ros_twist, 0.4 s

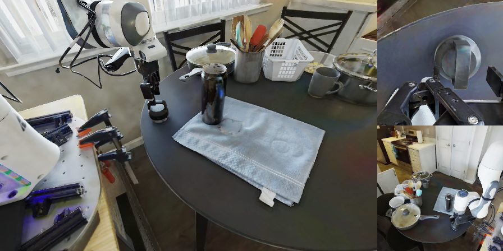R 373 151 97, 0 -1 -100, 57 82 0, 64. Camera 226 -408 482, 32 65 -69, 87 -49 -5

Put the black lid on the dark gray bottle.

twist: {linear: {x: 0.002, y: -0.001, z: -0.028}, angular: {x: 0.00, y: 0.01, z: -0.01}}
gripper: {position: 0.053}
